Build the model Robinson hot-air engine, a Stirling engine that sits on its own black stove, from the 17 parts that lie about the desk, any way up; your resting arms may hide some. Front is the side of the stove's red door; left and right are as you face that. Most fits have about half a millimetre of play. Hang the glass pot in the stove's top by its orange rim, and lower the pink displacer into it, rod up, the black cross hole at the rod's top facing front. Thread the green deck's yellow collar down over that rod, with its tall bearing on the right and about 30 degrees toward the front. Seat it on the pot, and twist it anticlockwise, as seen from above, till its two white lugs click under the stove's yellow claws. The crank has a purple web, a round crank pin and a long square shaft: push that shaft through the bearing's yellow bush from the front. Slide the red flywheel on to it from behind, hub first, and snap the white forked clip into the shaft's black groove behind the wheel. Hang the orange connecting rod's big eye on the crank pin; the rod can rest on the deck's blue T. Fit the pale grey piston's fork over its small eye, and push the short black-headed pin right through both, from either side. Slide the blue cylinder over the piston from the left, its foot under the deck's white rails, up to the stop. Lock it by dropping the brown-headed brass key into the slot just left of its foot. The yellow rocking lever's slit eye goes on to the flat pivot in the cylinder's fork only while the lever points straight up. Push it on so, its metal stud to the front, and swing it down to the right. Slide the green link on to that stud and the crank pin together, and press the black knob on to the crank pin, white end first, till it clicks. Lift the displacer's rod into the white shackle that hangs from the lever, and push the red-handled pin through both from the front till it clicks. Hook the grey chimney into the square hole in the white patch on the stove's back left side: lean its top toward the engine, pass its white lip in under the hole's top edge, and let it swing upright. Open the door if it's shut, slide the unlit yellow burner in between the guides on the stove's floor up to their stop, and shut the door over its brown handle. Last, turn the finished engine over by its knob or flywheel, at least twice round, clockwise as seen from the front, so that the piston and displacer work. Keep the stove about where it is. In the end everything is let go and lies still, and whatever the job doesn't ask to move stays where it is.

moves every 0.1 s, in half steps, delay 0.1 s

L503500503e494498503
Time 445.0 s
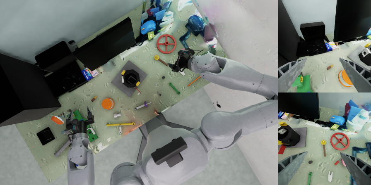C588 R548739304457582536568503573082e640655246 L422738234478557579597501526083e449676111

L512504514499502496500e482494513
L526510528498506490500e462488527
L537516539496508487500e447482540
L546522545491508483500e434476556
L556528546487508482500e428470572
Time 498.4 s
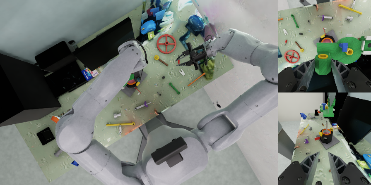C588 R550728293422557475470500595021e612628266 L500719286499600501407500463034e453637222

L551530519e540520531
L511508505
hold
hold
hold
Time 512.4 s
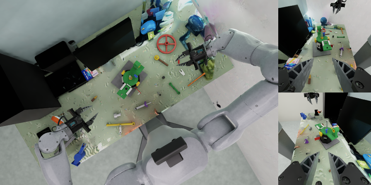C588 R550728293422557475470500595021e612628266 L445727234561558555567501425046e435684127

hold
hold
R494500503e496498501
R476500513501506496500e483490506
R451504525503512489500e463482512
R424510524501512484500e442476519
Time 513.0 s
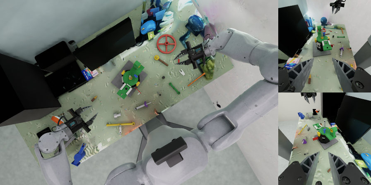C588 R545728297423560480475500597021e607626268 L445727233561558555567500426046e435684127

R407522518503514480500e421476527
R395540504504514473500e404478527
R391560478502510469500e389484529
R392578448502504463500e376494527
R408598414502500458500e369506523
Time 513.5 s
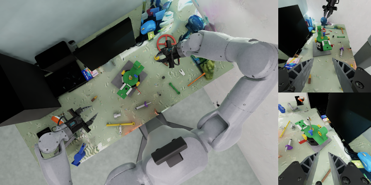C588 R522737300435576493489499599021e588622273 L445727233560558555567500426046e435684127

R425606382504494456500e363518518
R453610354504486453500e363530509
R481604336505480455500e368538501
R503590330506474456500e378546493
R521572331504470459500e392548487
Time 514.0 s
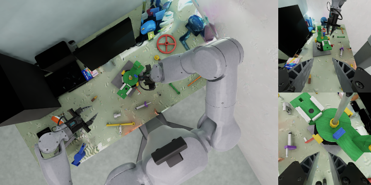C588 R509764267474596497481497598021e555629275 L445727233561558555567500426046e435684127

R530552348505468466500e409546482
R536536374504470473500e426540481
R532522403501476482500e446532484
R520512442501484490500e469520489
R509504473499492496500e486508495
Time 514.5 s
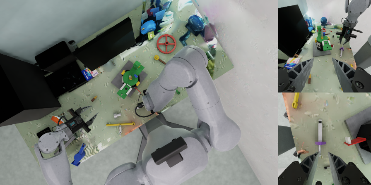C588 R515772241494600498461499592021e538637272 L445727233561558555567500426046e435684127

R504502490
hold
hold
hold
R500520500e490518502
R499558501503500500500e476554505
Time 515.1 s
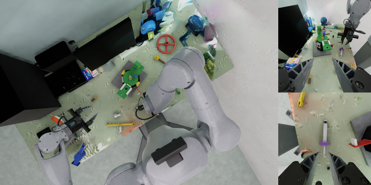C588 R516773239495600498459500591021e536639271 L445727233561558555567500426046e435684127

R500568503e473564505
R506540494e484538502
R503512497
hold
hold
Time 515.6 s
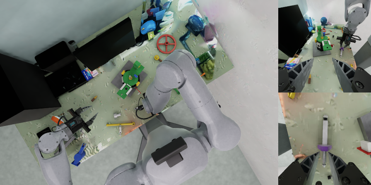C588 R516782239495600499459499591021e533647272 L445727233561558555567500426046e435684127

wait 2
R499500501500500500480
R500500500500500500480
R500500500500500500492
R500500500500500500495
R500500500500500500495
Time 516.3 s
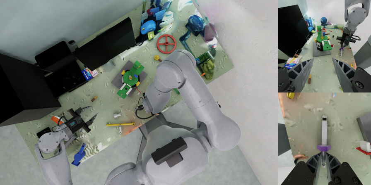C588 R516782240495600499459499591006e534644271 L445727233561558555567500426046e435684127

R500500500500500500495
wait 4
R499482501e508484500
R494440506499502499495e527444498
R493392507e549400492
R490368507e568380482
R496376501e570388473
R499414499503498506495e553424477
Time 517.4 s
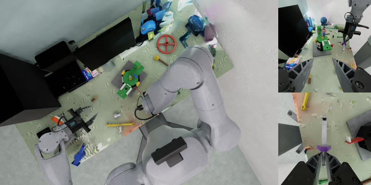C588 R516759239497600498460501592006e542629270 L445727233561558555567500426046e435684127

R499460501e527464487
R500488500
hold
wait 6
R502496516500510500495e510494501
R505484555504536504495e538480501
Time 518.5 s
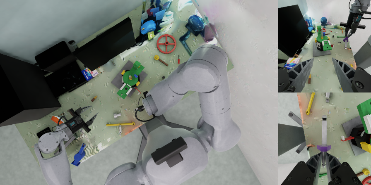C588 R516754240495600498462500592006e551620267 L445727233561558555567500426046e435684127

R509468603509568511495e572466500
R519456630510586515495e598460497
R527450630509590520495e606462494
R529454608507578518495e595472491
R521470568504550513495e564484492
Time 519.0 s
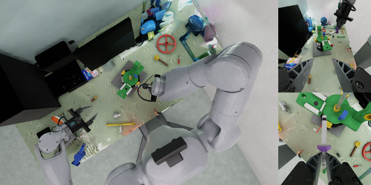C588 R521744267486598511530493595006e566614267 L445727233561558555567500426046e435684127

R508486530503520506495e528494497
R504496507
hold
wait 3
R502506513499516507495e514512511
R509520534496544516495e541532529
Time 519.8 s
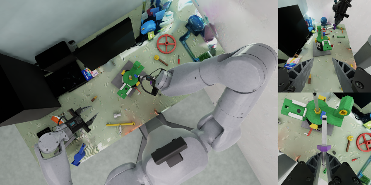C588 R522742271484598514541494591006e574613267 L445727233561558555567500426046e435684127

R519526535496550516495e547538535
R514518517496526507495e526524519
R506508500497506503495
hold
hold
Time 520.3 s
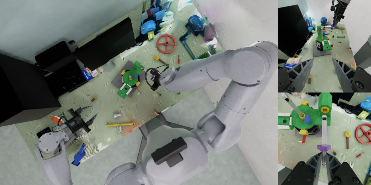C588 R524746276479596517561499579006e580617271 L445727233561558555567500426046e435684127

hold
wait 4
R494500503500502500495
R492498506
R487498510501502499495
R487498510503504497495
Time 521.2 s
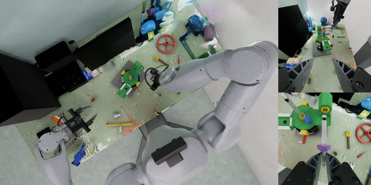C588 R524746276480597516562500578006e579618271 L445727233561558555567500426046e435684127

R489498509
R492498509
R492500509
R492500509
R494500506
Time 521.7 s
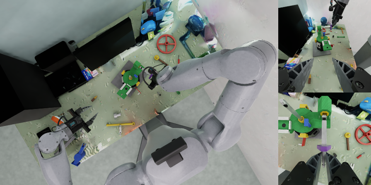C588 R521746278481597517563498578006e577618271 L445727233561558555567500426046e435684127

R494498506
R492498506
R490498507
R493500507
R493500507
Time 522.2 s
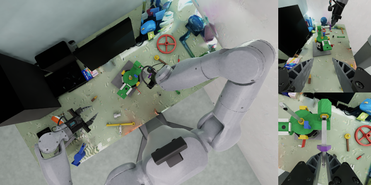C588 R520746279481597517563498578006e576618272 L445727233561558555567500426046e435684127

R493500507
R490498507
R490498507
R493498504
R497500503
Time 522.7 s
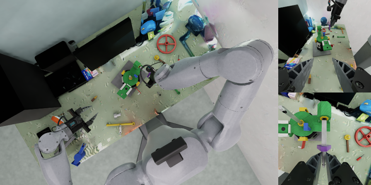C588 R519746280481597517563498578006e575619272 L445727233561558555567500426046e435684127

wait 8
R489498509
R480498514
R486500512
R486500512
R482500513
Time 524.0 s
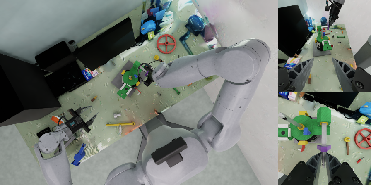C588 R516746282481597517563498578006e573619273 L445727233561558555567500426046e435684127

R483500512
R487500510
R486500512
R485500513
R490500507
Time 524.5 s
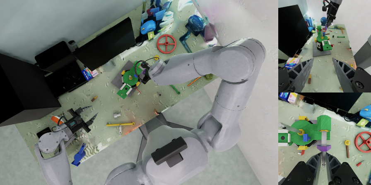C588 R512746286481597518563498578006e571620273 L445727233561558555567500426046e435684127

R492500506
R490500507
R489500509
R490500507
R492500506
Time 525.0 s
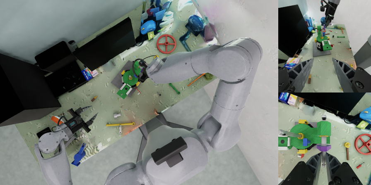C588 R510746287481597518563498578006e570621273 L445727233561558555567500426046e435684127

R492500506
R493500504
R493500504
R493500504
R494500506
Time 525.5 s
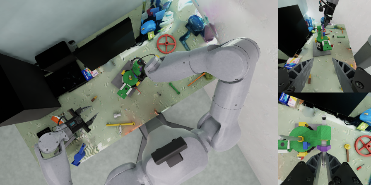C588 R508746289481597518563498578006e568621274 L445727233561558555567500426046e435684127

R494500506
R493500504
R496500504e506508506
R497500503e507508507
R494500503
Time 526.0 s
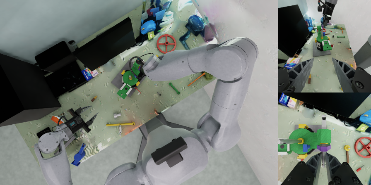C588 R507746290481597518563498578006e568622274 L445727233561558555567500426046e435684127

R493500504
R494500506
hold
hold
hold
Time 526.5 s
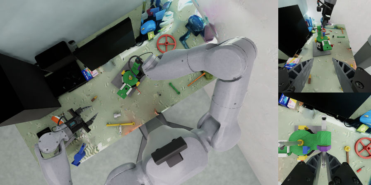C588 R506746290481597517563498578006e568623275 L445727233561558555567500426046e435684127

hold
R499500501500500500514
R499500501500500500512
R500500500500500500508
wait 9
R503478497e514486491
R511440491e535462475
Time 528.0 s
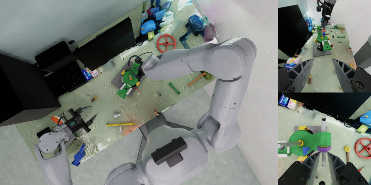C588 R506745290482597517563498578017e569622274 L445727233561558555567500426046e435684127

R510428493e542456468
R501456501e527476481
R499486504
hold
hold
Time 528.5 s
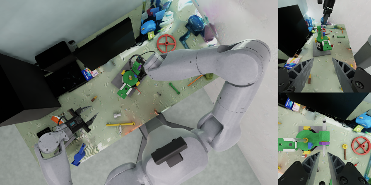C588 R507736289481597517563499578017e574618271 L445727233561558555567500426046e435684127

hold
R495492531500502506500e514506505
R493482588499508516500e534518514
R500482606499512516500e538522515
R508492564499510507500e521514510
R504500515
hold
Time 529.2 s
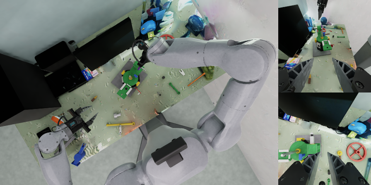C588 R507733304474595518566504575017e579621274 L445727233561558555567500426046e435684127

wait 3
R502512513e500510508
R512538548499504504500e500532523
R532574590499508507500e505558538
R572612618500512503500e509584548
R615642620500512497500e515600548
